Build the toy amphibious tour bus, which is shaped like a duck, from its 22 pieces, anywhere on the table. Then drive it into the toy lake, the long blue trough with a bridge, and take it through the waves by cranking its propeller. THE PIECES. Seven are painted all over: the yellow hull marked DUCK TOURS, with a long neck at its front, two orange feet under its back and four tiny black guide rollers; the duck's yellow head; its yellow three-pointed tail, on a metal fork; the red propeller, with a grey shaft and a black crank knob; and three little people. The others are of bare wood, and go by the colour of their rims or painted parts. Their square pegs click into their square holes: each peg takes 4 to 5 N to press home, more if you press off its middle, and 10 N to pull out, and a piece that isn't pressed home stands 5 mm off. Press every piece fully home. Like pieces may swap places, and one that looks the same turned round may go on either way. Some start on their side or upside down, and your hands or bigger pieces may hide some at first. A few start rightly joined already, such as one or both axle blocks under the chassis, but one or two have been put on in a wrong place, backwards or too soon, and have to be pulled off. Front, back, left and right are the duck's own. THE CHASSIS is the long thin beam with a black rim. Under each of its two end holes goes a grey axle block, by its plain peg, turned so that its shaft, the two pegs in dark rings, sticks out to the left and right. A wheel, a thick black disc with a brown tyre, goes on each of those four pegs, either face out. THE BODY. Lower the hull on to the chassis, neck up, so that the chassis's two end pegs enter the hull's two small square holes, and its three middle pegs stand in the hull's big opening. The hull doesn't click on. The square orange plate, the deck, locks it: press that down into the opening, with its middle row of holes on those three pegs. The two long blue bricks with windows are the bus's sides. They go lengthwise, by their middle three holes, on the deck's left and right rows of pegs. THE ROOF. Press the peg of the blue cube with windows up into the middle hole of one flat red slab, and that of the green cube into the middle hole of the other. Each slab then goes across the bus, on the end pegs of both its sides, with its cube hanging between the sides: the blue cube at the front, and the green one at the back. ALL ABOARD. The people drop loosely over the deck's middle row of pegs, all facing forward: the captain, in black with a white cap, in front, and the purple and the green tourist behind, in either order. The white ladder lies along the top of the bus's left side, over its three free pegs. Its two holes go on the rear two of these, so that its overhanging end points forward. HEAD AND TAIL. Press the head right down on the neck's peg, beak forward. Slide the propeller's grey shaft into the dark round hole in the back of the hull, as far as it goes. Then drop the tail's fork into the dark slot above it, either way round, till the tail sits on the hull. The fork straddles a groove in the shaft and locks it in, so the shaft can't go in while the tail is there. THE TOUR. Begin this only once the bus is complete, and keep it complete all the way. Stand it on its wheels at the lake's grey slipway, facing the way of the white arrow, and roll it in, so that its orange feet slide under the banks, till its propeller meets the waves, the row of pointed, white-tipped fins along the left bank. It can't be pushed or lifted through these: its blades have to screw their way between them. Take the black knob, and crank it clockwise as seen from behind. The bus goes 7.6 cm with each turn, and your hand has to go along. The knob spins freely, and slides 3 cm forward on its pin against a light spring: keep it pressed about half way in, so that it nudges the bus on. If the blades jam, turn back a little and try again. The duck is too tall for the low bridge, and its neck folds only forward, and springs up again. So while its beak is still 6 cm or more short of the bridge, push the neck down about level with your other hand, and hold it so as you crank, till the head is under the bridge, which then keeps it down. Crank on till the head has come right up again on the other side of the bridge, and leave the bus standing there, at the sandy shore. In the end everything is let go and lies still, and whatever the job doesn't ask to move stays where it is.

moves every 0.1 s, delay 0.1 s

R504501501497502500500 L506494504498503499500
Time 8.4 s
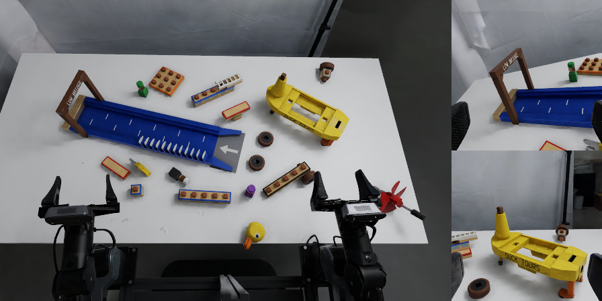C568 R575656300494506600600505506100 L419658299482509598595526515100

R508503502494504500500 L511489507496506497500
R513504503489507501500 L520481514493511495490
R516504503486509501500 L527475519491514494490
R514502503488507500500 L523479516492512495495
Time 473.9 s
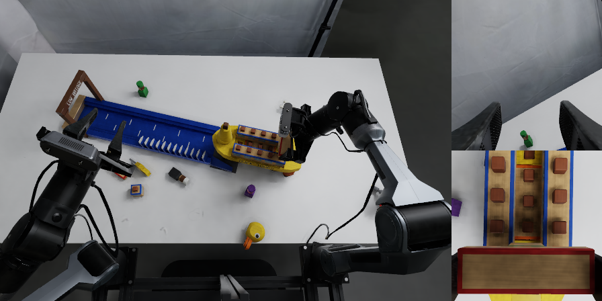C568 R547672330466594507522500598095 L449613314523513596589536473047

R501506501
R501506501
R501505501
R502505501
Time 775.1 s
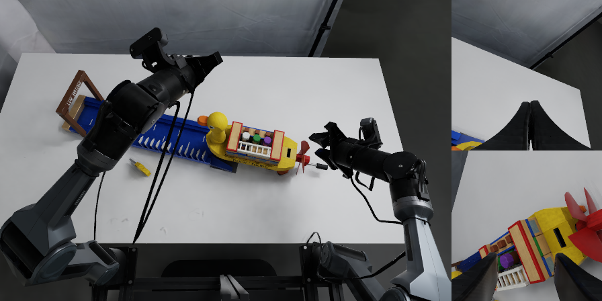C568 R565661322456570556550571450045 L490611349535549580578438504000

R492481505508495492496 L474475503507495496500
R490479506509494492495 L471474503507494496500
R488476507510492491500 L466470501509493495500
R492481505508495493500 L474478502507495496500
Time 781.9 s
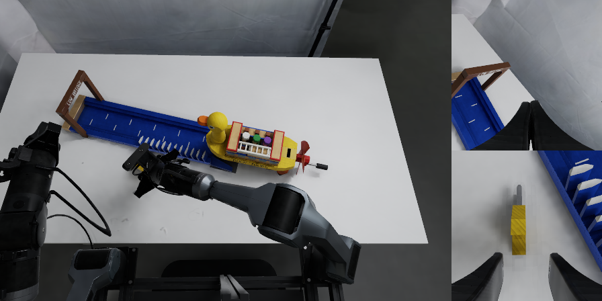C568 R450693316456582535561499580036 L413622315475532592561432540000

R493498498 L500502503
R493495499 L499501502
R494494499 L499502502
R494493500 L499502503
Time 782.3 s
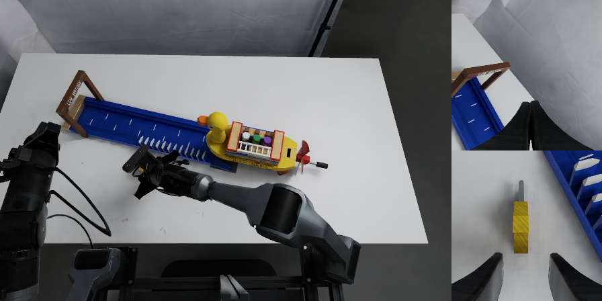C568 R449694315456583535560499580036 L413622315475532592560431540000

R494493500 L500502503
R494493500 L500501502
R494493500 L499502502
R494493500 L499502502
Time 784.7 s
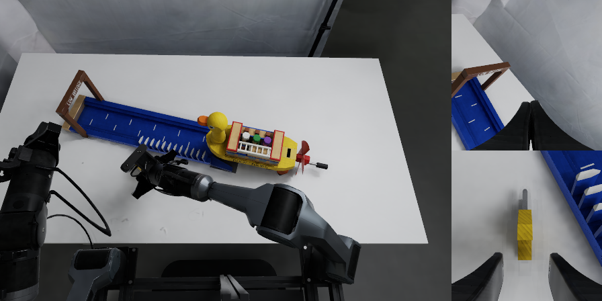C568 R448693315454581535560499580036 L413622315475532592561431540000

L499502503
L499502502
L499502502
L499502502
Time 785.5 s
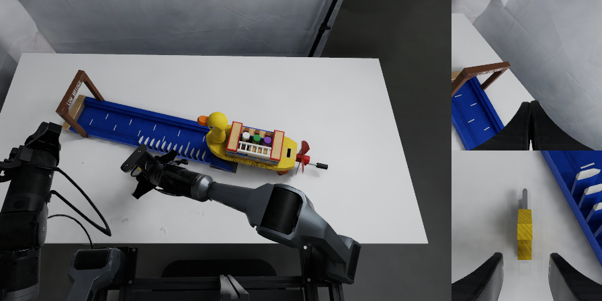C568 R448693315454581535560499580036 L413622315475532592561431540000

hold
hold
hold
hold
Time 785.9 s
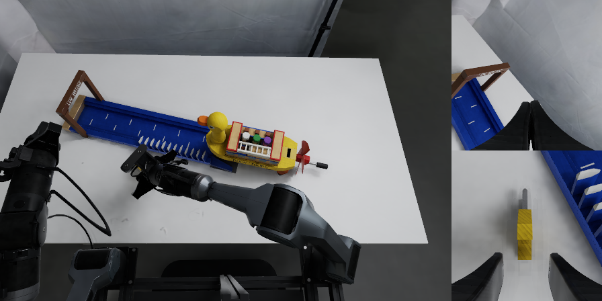C568 R448693315454581535560499580036 L413622315475531592561432540000

hold
hold
hold
hold
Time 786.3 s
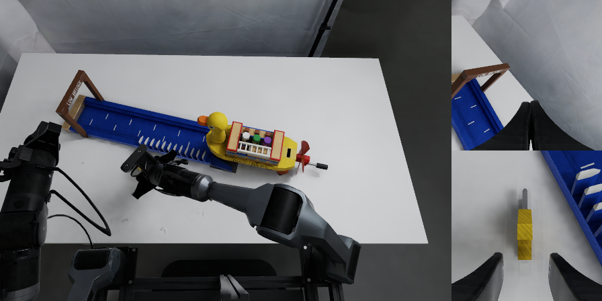C568 R448693315454581535560499580036 L413621315475531592561432540000

hold
hold
hold
hold
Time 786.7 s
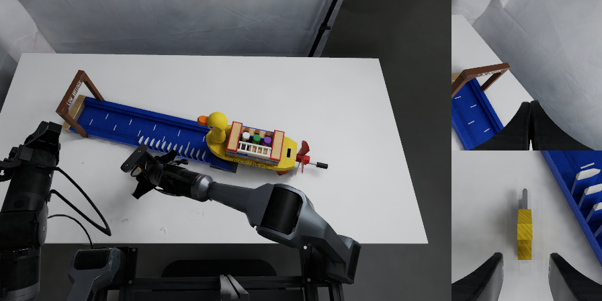C568 R448693315454581535560499580036 L413622315475531592561432540000

R498504502
R496508504
R491515507
R488521510499500499500
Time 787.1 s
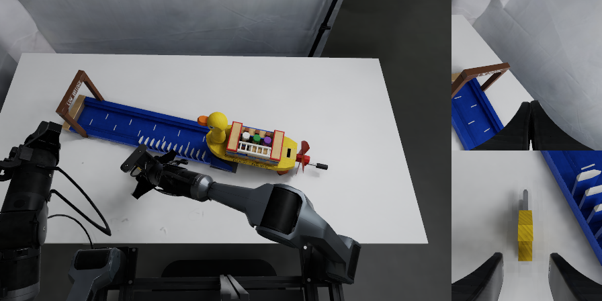C568 R447693315453581535559499580036 L413622315475531592561432540000

R488524510
R490523510
R494519509
R495516508
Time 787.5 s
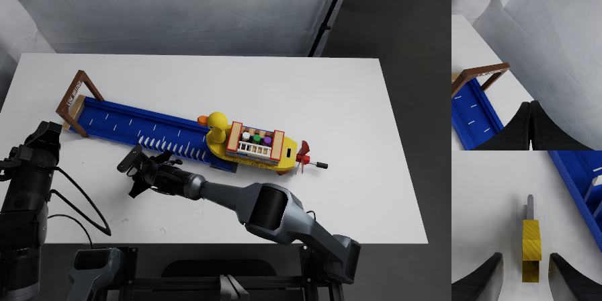C568 R443699317453581535559499581036 L413622315475531592561432540000

R497513507
R498510506
R500508505
R500506504
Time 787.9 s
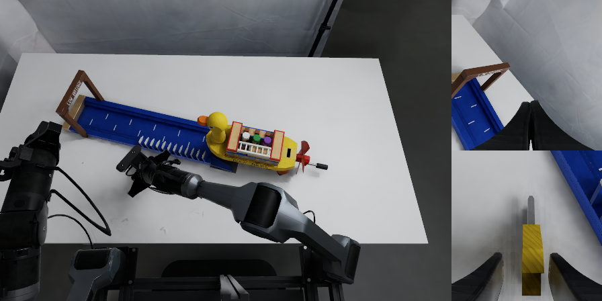C568 R442702318453581535559499581036 L413622315475531592561432540000

R501506504
R501506503
R502506503
R502506503
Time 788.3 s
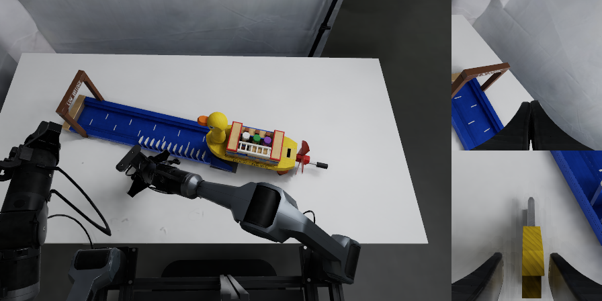C568 R441702318453581535559499581036 L413622315475531592561432540000

R502506503499501499464
R502506503499501499464
R502506503499501499479
R502506503499501499487
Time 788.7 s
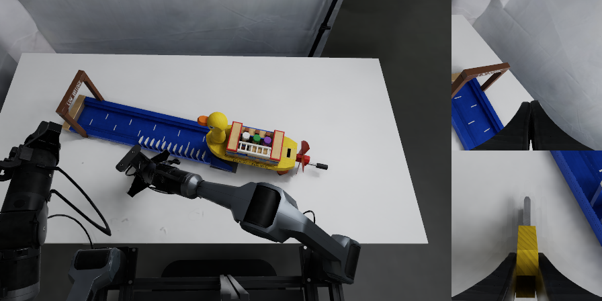C568 R441702319453581535559499581014 L413622315475531592561432540000

R502506503499501499487
R502506503499501499487
R502500502
R503495501
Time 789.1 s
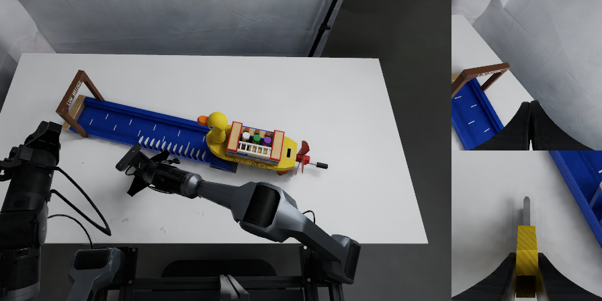C568 R441702319453581535559500581013 L413622315475531592561432540000

R503486501
R503477500
R502475500
R500475499
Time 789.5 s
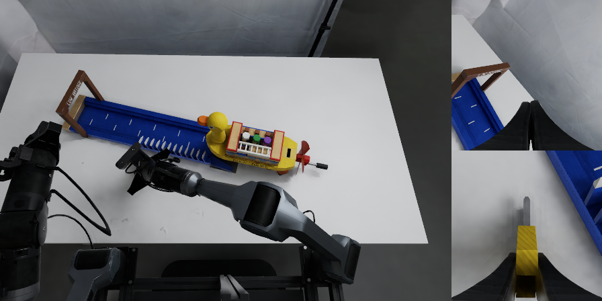C568 R442700319455583534560499580013 L413622315475531592561432540000

R499480499
R499485499
R499488499
R499488499
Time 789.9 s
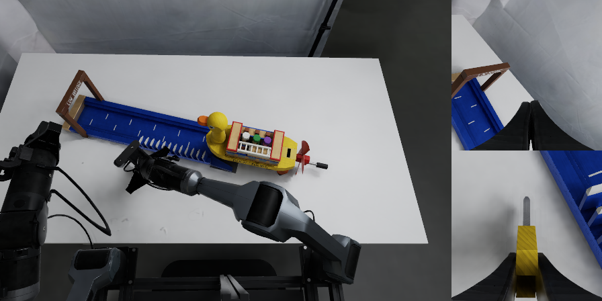C568 R442697319455583534560499580013 L413622315475531592561432540000

R499488499
R499488499
R499488499
R499488499
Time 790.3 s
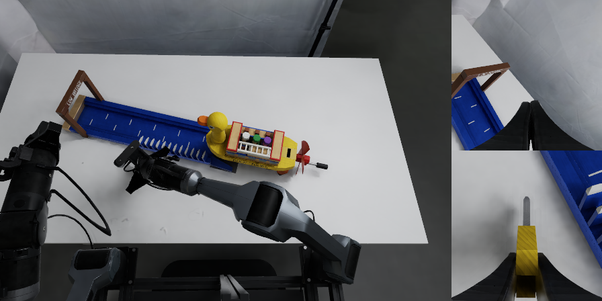C568 R442697319455583534560499580013 L413622315475531592561432540000

R499490500
R499495500
R499498499
hold
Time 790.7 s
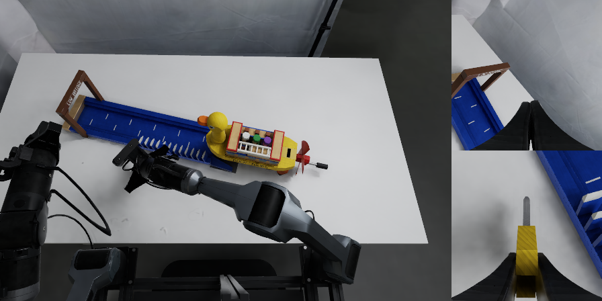C568 R442695319454582535560499580013 L413622315475531592561432540000

hold
hold
hold
hold
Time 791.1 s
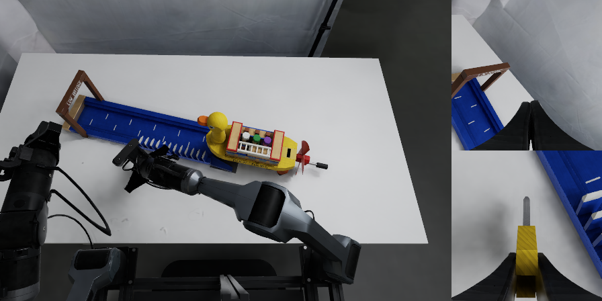C568 R442695319454582535560499580013 L413622315475531592561432540000

hold
hold
hold
hold
hold
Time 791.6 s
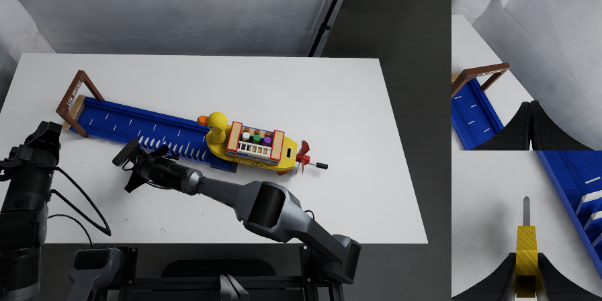C568 R442694320454582535560499580013 L413622315475531592561432540000

hold
hold
hold
hold
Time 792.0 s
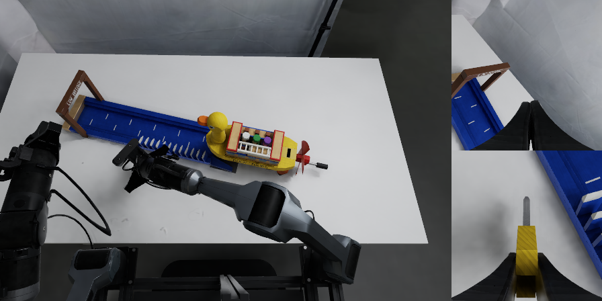C568 R442694320454582535560499580013 L413622315475531592561432540000

hold
hold
hold
hold
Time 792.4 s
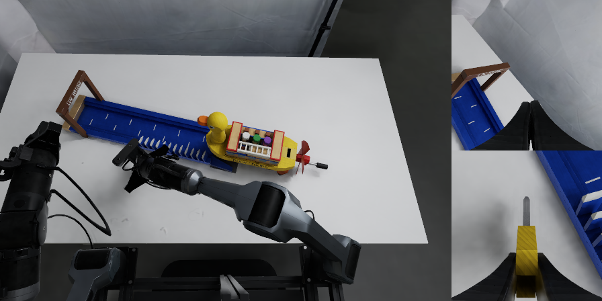C568 R442694320454582535560499580013 L413622315475531592561432540000

hold
hold
hold
hold
hold
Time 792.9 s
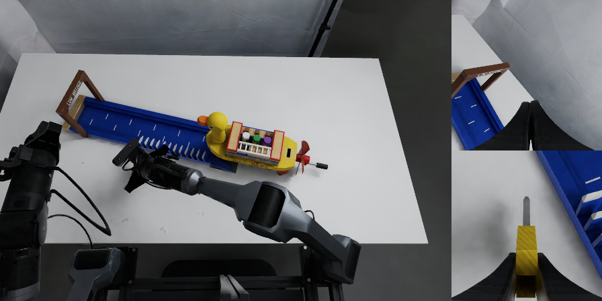C568 R442694320454582535560499580013 L413622315475531592561432540000

hold
hold
hold
hold
hold
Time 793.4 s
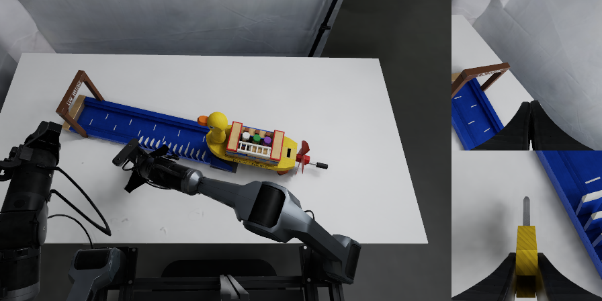C568 R442694320454582535560499580013 L413622315475531592561432540000

hold
hold
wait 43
R504492506501500501490
R509483512503501501490
